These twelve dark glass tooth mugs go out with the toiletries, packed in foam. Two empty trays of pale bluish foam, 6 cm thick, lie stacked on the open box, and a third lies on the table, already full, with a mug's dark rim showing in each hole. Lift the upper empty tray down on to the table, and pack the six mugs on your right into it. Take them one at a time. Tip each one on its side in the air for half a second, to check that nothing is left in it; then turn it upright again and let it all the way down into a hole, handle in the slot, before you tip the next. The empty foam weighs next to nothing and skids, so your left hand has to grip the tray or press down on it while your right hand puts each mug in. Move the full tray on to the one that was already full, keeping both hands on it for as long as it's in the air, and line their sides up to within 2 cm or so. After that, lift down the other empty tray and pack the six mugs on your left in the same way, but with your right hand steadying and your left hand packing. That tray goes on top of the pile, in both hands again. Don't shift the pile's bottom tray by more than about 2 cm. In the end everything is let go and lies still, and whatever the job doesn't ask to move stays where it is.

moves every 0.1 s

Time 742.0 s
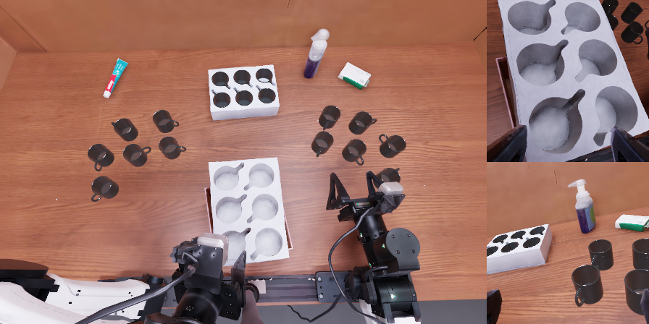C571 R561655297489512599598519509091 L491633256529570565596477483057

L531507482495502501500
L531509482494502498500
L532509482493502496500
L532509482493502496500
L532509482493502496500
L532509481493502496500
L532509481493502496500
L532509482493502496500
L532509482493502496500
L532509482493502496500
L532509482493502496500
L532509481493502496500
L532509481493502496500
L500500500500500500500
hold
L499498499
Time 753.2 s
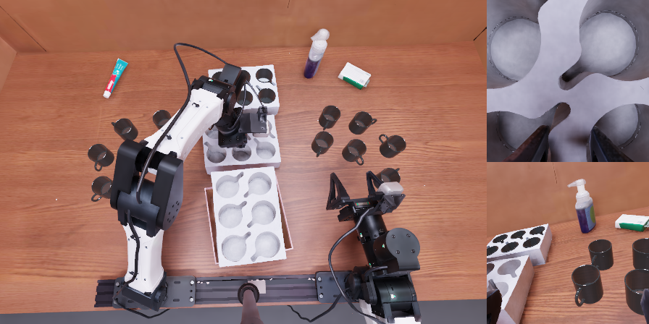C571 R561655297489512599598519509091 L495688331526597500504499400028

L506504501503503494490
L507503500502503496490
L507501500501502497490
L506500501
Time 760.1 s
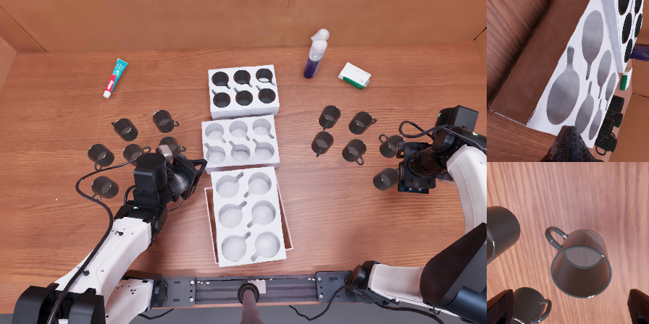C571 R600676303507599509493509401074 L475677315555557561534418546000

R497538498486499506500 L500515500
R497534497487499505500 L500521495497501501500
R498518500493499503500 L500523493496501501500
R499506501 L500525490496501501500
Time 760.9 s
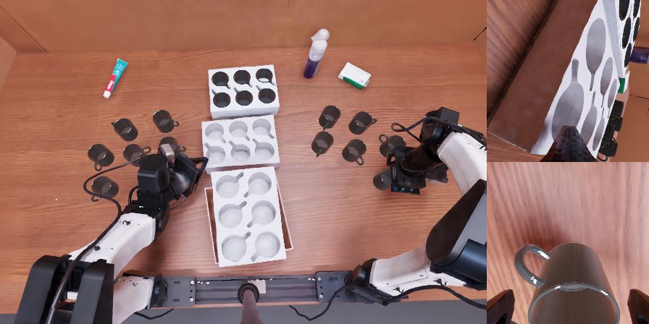C571 R600686303501600496492496400074 L475680317555555563534416543000

L499523488495501501500
L499519488495501501500
R499500500500499500463 L499516489495501501500
R499500500500499500463 L499515489495501501500
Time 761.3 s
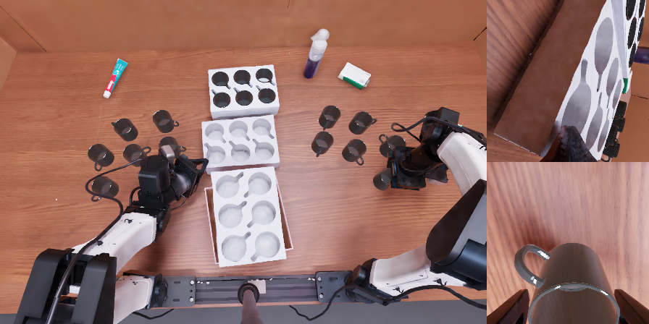C571 R600686303501600496492496400052 L475682317555555563534417544000

R499500500500499500483 L499515489495501501500
R499500500500499500487 L499515489496501501500
R499500500500500500487 L499514490496501501500
R499500500500500500487 L500509493
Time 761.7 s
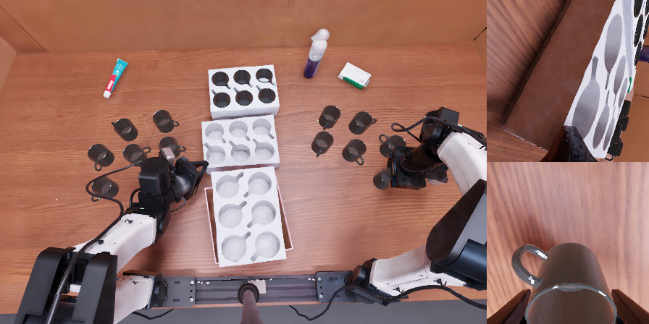C571 R600686303501600496493496400050 L475684316555556562534417544000

R499487500503500498490 L500509494497500501500
R499475501506500497490 L499509494497500500500
R495457510518496492490 L499508494497500500500
R492442521528492488490 L500508495497500500500
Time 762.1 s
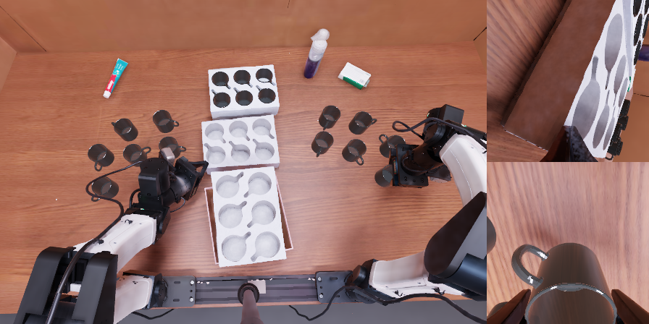C571 R599682304503600501494501400050 L475684315555556562534417544000

R484446528534488486490 L500508495497500501500
R478461528534485487490 L500508495497500501500
R474475526531485488490 L499507495497500501500
R473479524530485488490 L499507496
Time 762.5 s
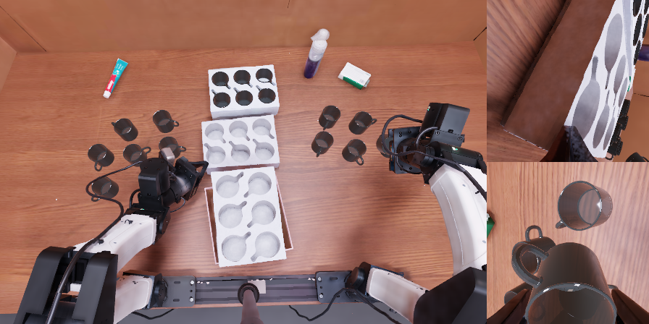C571 R593664320517585551516548414050 L475684315555555562534417544000

R474477526532486488490 L499506496
R475475526533487489490 L499506496
R475477525532488489490 L500506496
R475479525532489490490 L500506496
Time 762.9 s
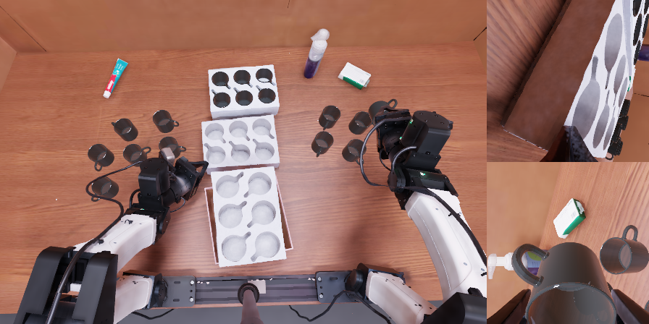C571 R584652333517550585536577448050 L475684315555555562534417544000

R474480525532490490490 L499506496
R475485526531491491490 L499506496
R479499521522494492490 L500506496
R484508517515496494490 L500506496
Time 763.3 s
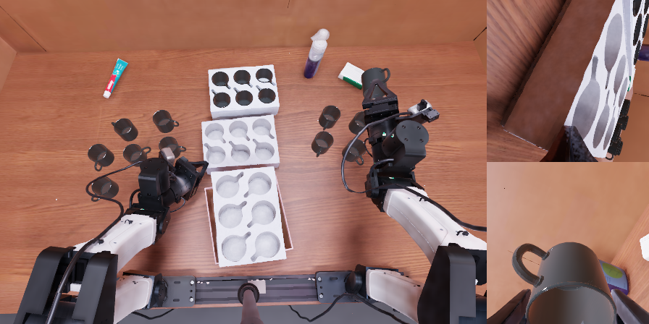C571 R576641345510508599548587488050 L475684315555555562534417544000

R492510507507498496490 L499506496
R498511501 L499506496
R501509496 L500506496
R501507496 L500506496
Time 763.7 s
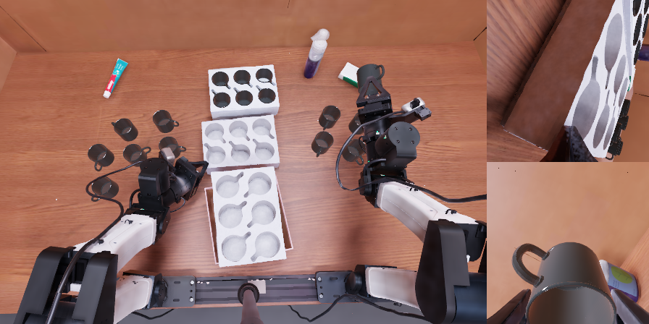C571 R575642347509503600550586493050 L475684315555555562534417544000

R501508496 L499506497
R501508496 L499506497
R501508497 L499506496
R501505498 L499506496
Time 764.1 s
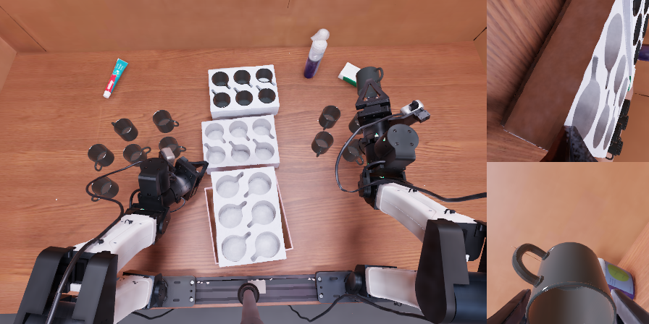C571 R575644346509504600551586492050 L475684315555555562534417544000

R501502499 L499506497
L499506496
L499506496
L499506496
L499506496
R486503496494497500490 L500506496
R471506491489493499490 L500506496
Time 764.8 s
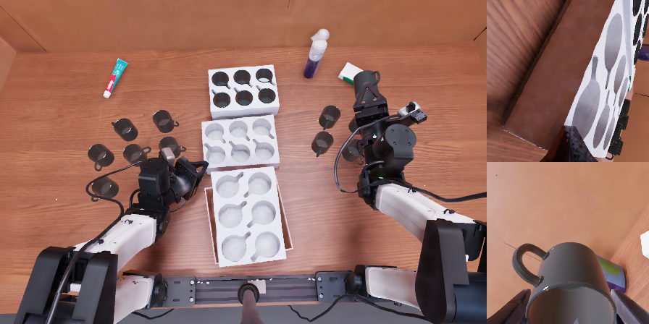C571 R573649345508513599551585485050 L475684315555555562534417544000

R446501484484486497490 L499506496
R432488479484481495490 L499506497
R424481480484478494490 L499506496
R423472485487477493490 L499506496
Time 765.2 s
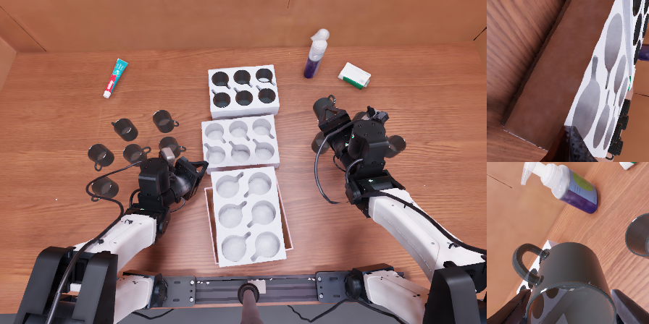C571 R550658336488546588560574469050 L475684315555555562535417544000

R423471487488477493490 L499506496
R422474486487476492490 L500506496
R422478487486476490490 L500506496
R421486487484476489490 L499506496
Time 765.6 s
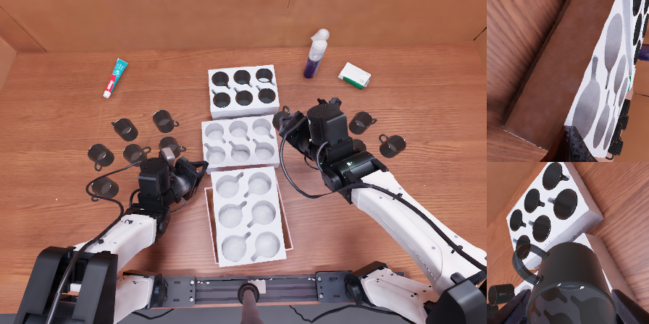C571 R525657329473569567577557472050 L475684315555555562535417544000

R421492486484477487490 L499506497
R420493486485477487490 L499506496
R419493486486478486490 L499506496
R420494486486478486490 L499506496
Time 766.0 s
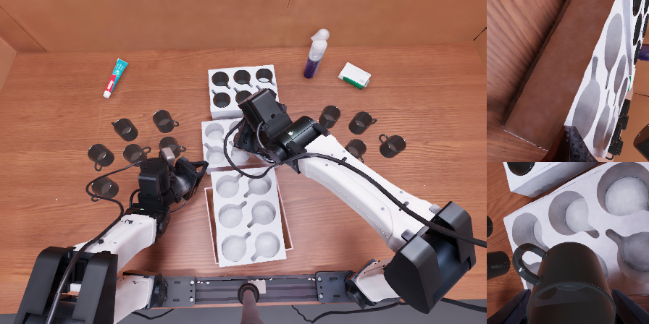C571 R499661322475589538593533483050 L475684315555555562535417544000

R434500491488483488490 L499506496
R448507495491487490490 L500506496
R470510500494493494490 L500506496
R484511502497497497490 L499506496
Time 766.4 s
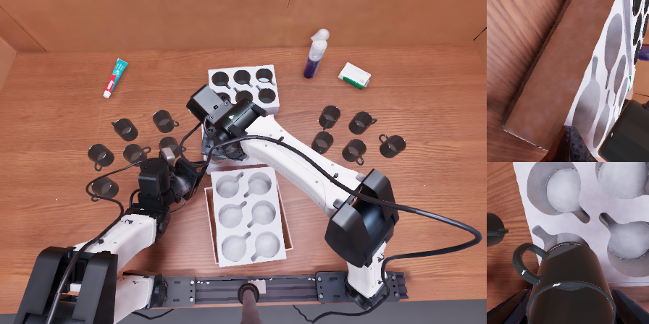C571 R484666320483596523598519493050 L475684315555555562535417544000

R493502503 L499506497
R495494503 L499506497
R494490503 L499506496
R494490503 L499506497
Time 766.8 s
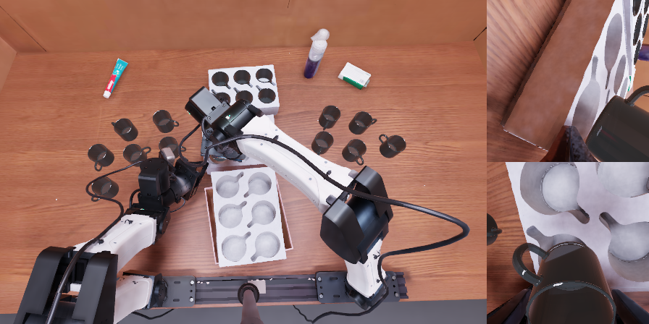C571 R484669320485597521598517493050 L475684315555555562535417544000

R495490503 L499506496
R496493501 L499506496
R498497500 L500506496
R498499499 L499506496
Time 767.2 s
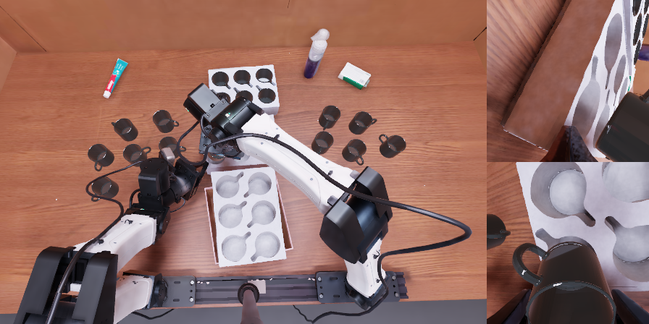C571 R483667321484596522598518493050 L475684315555555562535417544000

L499506496
L499506496
L500506496
L500506496
L499506496
L499506497
R498502500500499500490 L499506497
R496504500500498499490 L499506496
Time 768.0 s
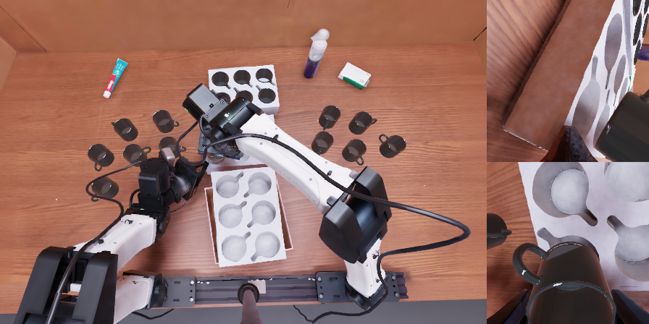C571 R482667321483596522598518494050 L475684315555555562535417544000

R496506500 L499506496
R498507500499499499490 L499506497
R500507500499499499490 L499506496
R501507501499499499490 L500506496
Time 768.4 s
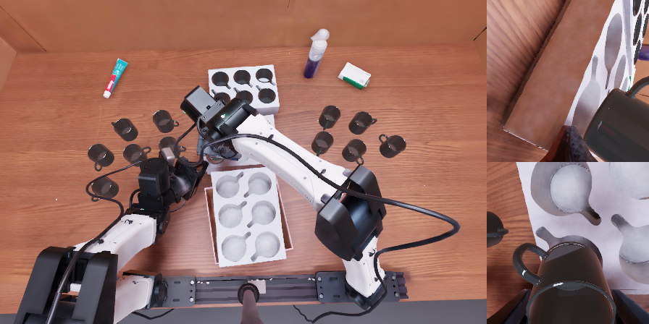C571 R481669320485597521598517494050 L475684315555555562535417544000

R502507500499499498490 L500506496
R503508500 L499506496
R503508500498499498490 L499506497
R504508500 L499506497
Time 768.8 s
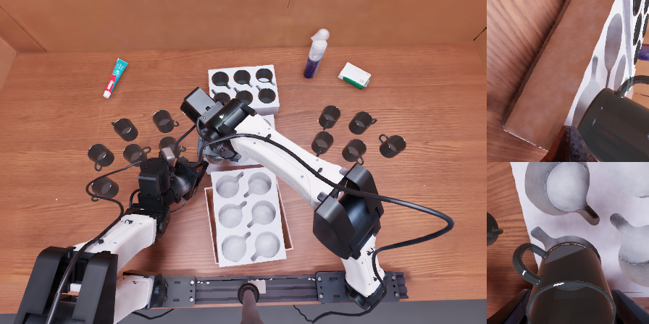C571 R482671320486597520599516494050 L475684315555555562535417544000

R504510500 L499506496
R503510499498499498490 L499506496
R503512499497500497490 L499506496
R503514499497500496490 L499506496
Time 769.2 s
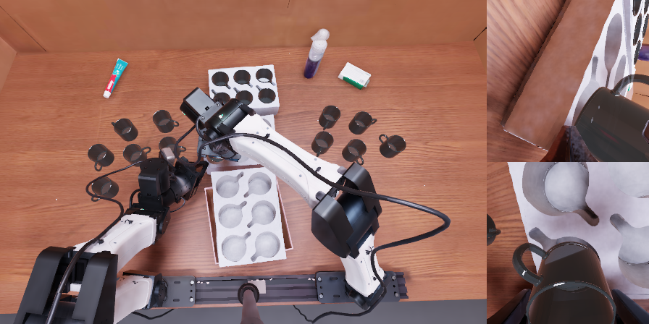C571 R481671320486597519599515494050 L475684315555555562535417544000

R502516501494500493490 L500506496
R501515501492500491490 L500506496
R499515503490499489490 L499506496
R497517505490499489490 L499506497
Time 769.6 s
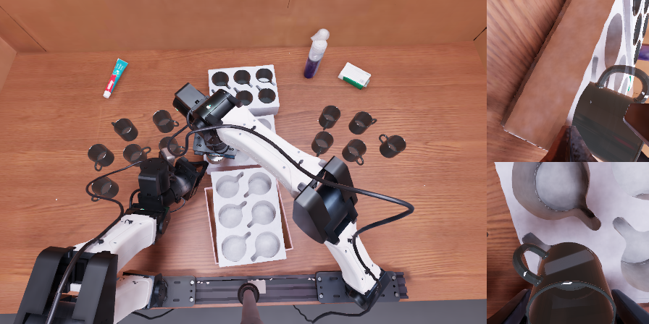C571 R480674321496599510600505493050 L475684315555555562535417543000

R497522505492499491490 L499506497
R497525505495499494490 L499506497
R498516504497499497490 L499506497
R499504503 L499506497
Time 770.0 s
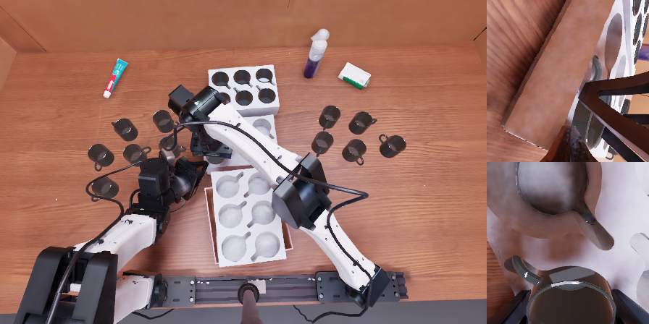C571 R479681322503600503600497493050 L475684315555555562535417543000

R500498502 L499506497
R501498501 L499506497
L499506496
R502499500 L499506497
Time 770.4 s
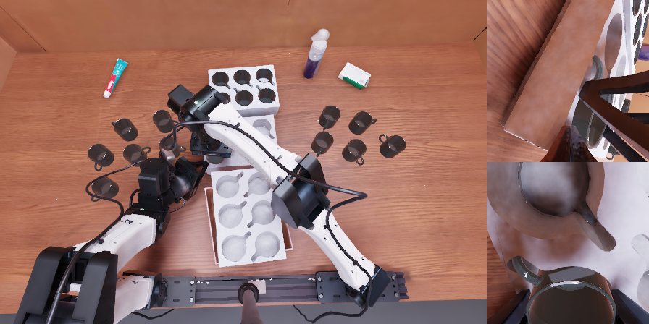C571 R479681323503600503600497494050 L475684315555555562535417543000

R502499500 L499506497
L499506497
L499506496
L500506496
L500506496
L499506497
L499506497
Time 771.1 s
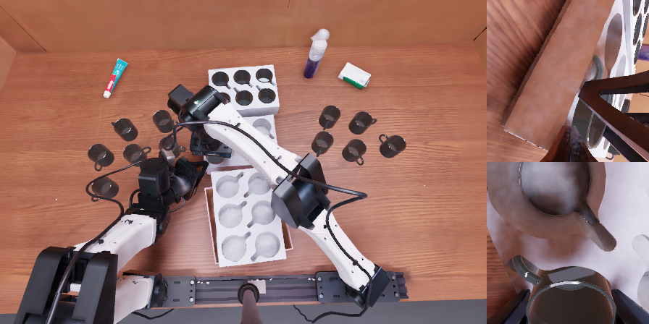C571 R479681323503600503600497494050 L475684315555555562535417543000

R501499499500501500514 L499506497
R501499499500501500512 L499506497
R501499499500500500508 L499506497
R500497500 L499506497
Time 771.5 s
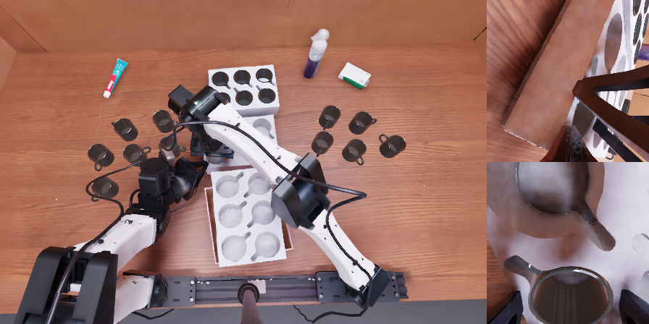C571 R479682322504600503600496494062 L475684315555555562535417543000

R500498500 L499506497
R500498500 L499506497
R500489500502501502500 L499506497
R500480500503501503500 L499506497
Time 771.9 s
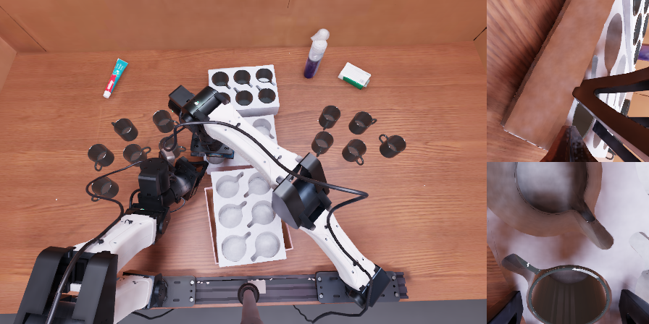C571 R480681322504600503600496494062 L475684315555555562535417543000

R516473502505498504500 L499506497
R532469505506496505500 L499506497
R555473507505493503500 L499506496
R570481512505491502500 L499506497
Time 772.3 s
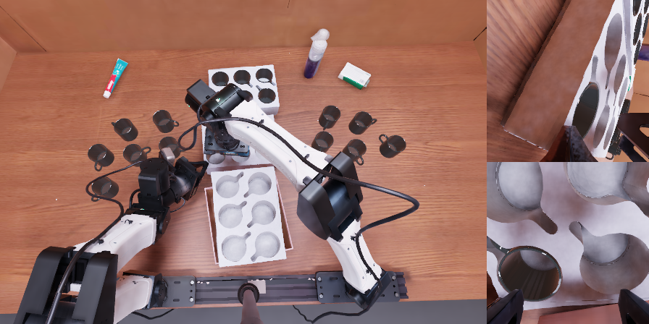C571 R491674322499600507600501497062 L475684315555555562535417543000

R577492511504490500500 L499506497
R577497508503489498500 L499506496
R575498507503489498500 L499506497
R574496508503489498500 L499506497
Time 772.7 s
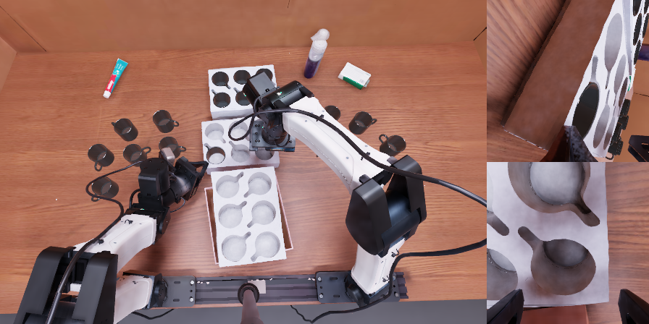C571 R515673324500600509600500501062 L475684315555555562535417543000

R574495508503490498512 L500506496
R574496508504490498512 L500506496
R574497508504491497506 L499506497
R574497508503492497500 L499506497
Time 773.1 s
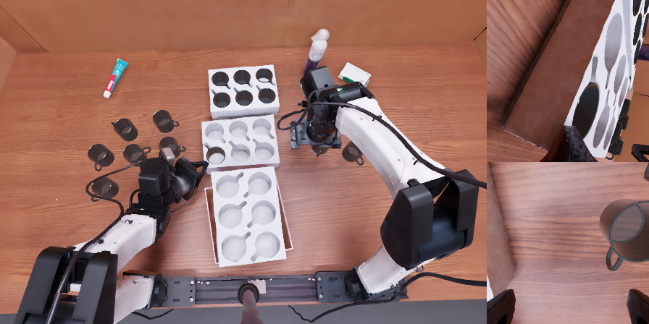C571 R545672325501599512600498504073 L475684315555555562535417543000

R574498509503492497500 L499506497
R574498509503493496500 L499506497
R574498508502493496500 L499506497
R574498508502493496500 L499506497
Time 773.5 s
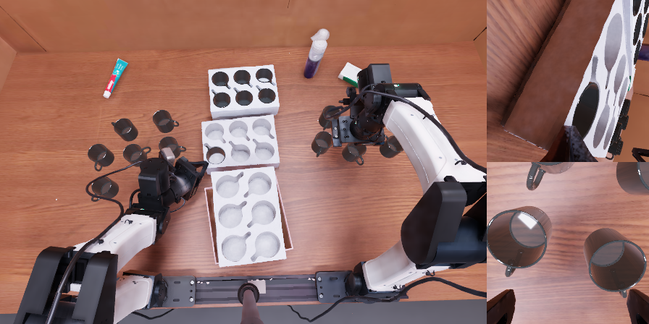C571 R571672327504599513600495505073 L475684315555555562535417543000

R575498509502492496500 L499506497
R575497511502491496500 L499506497
R575497515502490495500 L499506496
R576500517501490496500 L499506497
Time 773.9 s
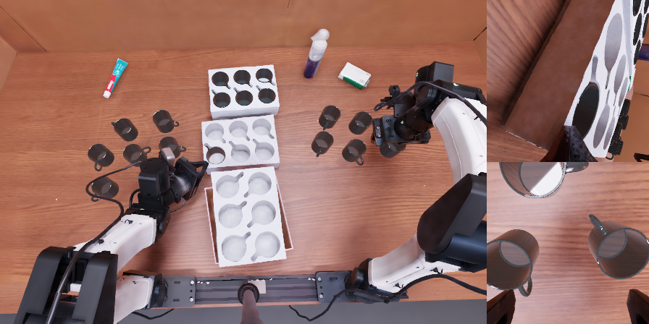C571 R594670327508598516599491506073 L475684315555555562535417543000

R553511513497491498500 L499506497
R531520510495492500500 L499506496
R511517509496493501500 L500506496
R504511509498495501500 L500506496
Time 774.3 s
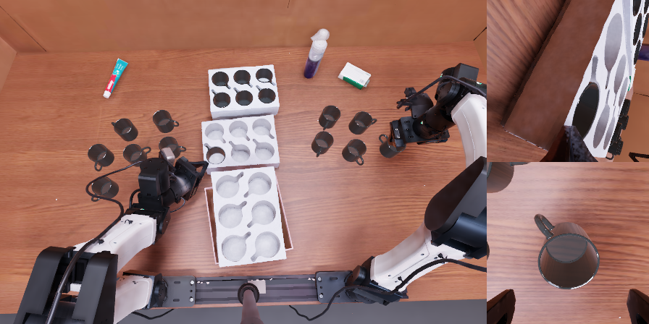C571 R607674328508599512599490511073 L475684315555555562535417543000

R503504509500497500500 L499506497
R503503510 L499506497
R503503510 L499506497
R503503510 L499506497
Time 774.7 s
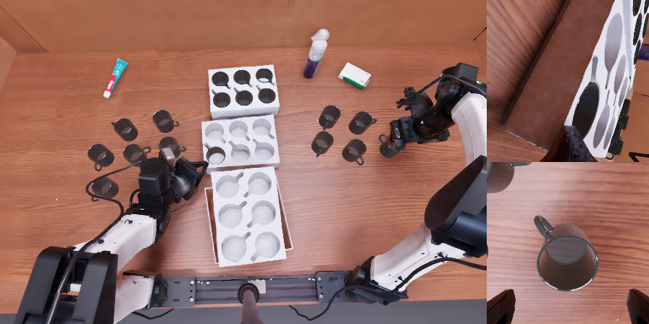C571 R607674328508599513599490513073 L475684315555555562535417543000

R502504507 L499506497
R501504504 L499506497
R500502503 L499506497
R500500502 L499506497
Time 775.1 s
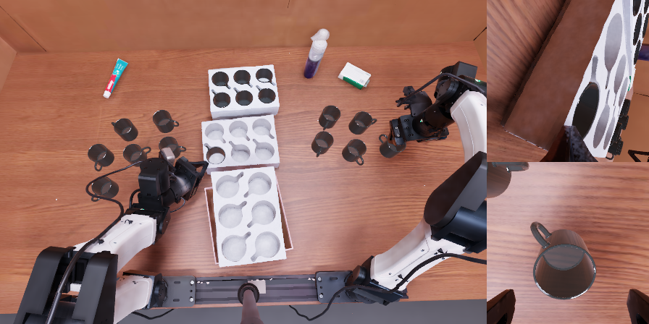C571 R608675330508599512599490514073 L475684315555555562535417543000

L499506497
L499506497
L499506496
R499513501496499502500 L500506496
R498526501493499503500 L500506496
R497533499491499504500 L499506497
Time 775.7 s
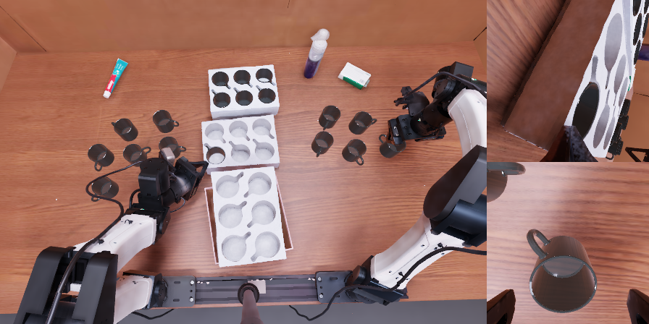C571 R608680331506599509599493515073 L475684315555555562535417543000

R497532496491499504500 L498506497
R499517498495499502500 L499506497
R499506499 L499506496
L499506497
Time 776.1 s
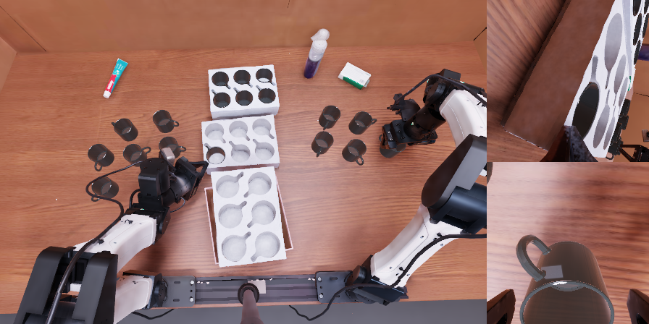C571 R608687330503600503599496516073 L475684315555555562535417543000

L499506497
L499506496
L499506497
L499506497
L500506496
R500499500500500500464 L500506496
R500499500500500500464 L499506496
R500499500500500500483 L499506497
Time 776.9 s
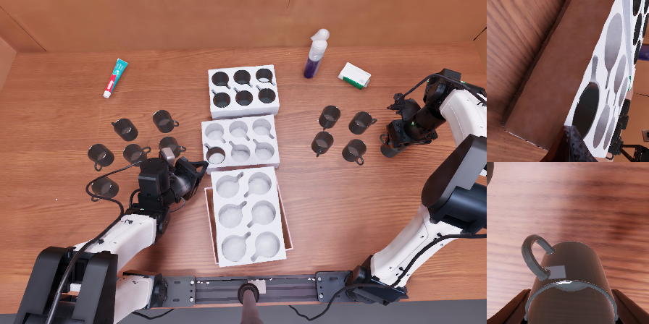C571 R608686330503600503599496516049 L475684315555555562535417543000

R500500499500500500488 L499506497
R500500500500500500488 L499506497
R500500499500500500488 L499506497
R500487500503500499490 L499506497
R499475500506500497490 L499506497
R488457504517500494490 L499506497
R477439507528500491490 L499506497
R460437508536500491490 L499506497
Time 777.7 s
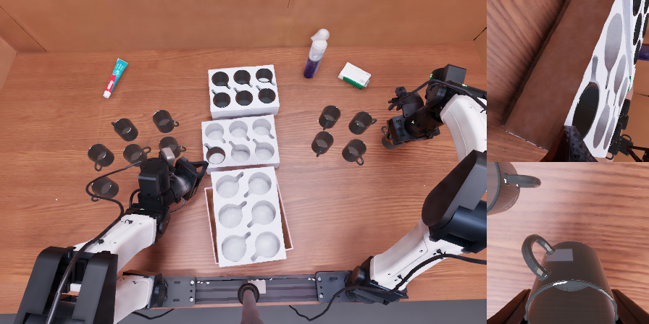C571 R605679332509598517598488517049 L475684315555555562535417543000

R449447508539501494490 L499506497
R443463504538502500490 L498506497
R443474500535502505490 L499506497
R445476500535501509490 L499506497
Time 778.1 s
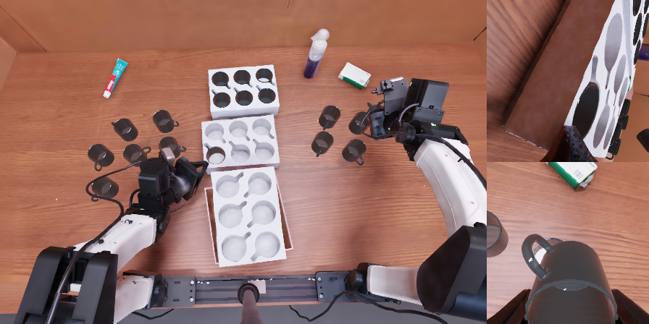C571 R585660340514573567595472510049 L475684315555555562535417543000

R446474501536500512490 L499506497
R447474500535498515490 L499506497
R448476499533496517490 L499506496
R450478500532495520490 L499506497
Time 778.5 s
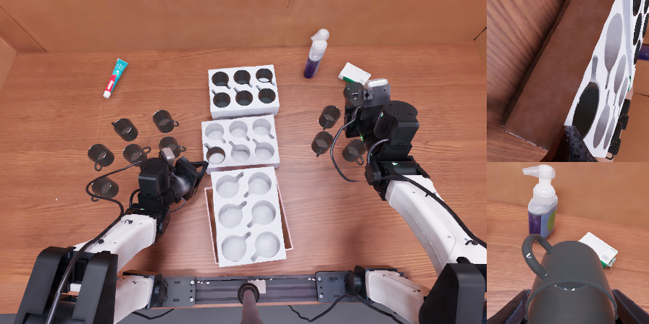C571 R569650344504539592597477505049 L475684315555555562535417543000

R451480500531493522490 L499506497
R460489499523493520490 L499506496
R469505499513493517490 L499506496
R484514497503496512490 L499506496
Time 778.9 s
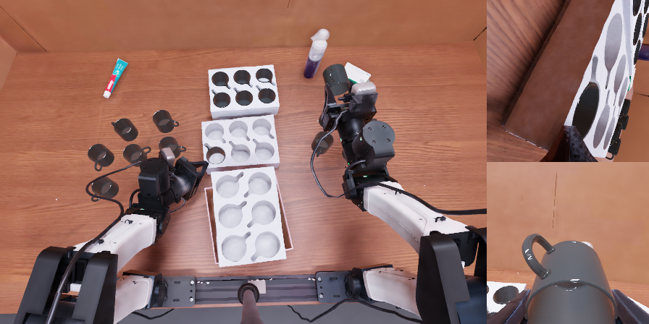C571 R554639346491500600599492509049 L475684315555555562535417543000

R494513496499499508490 L499506497
R500510495498500505490 L499506496
R501508495498500504490 L500506496
R501510495498501503490 L500506496
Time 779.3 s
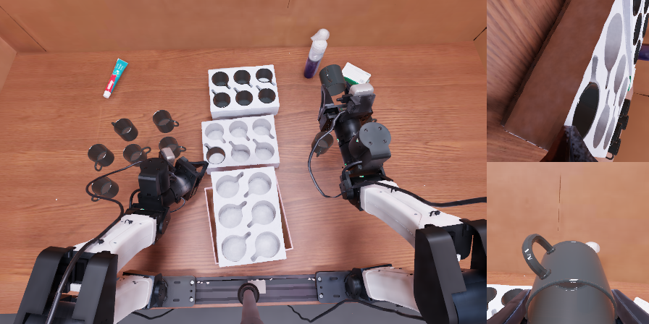C571 R552640346489499599599496511049 L475684315555555562535417543000

R501509495498501503490 L499506496
R501507496 L498506497
R501504498 L499506497
R501501499 L499506496
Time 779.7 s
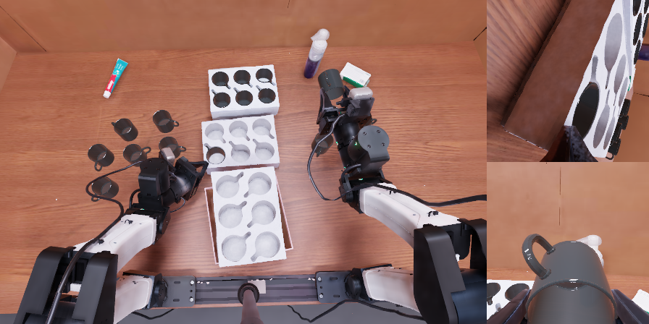C571 R552642345489501599599499511049 L475684315555555562535417543000

L499506496
L499506497
L499506496
L499506496
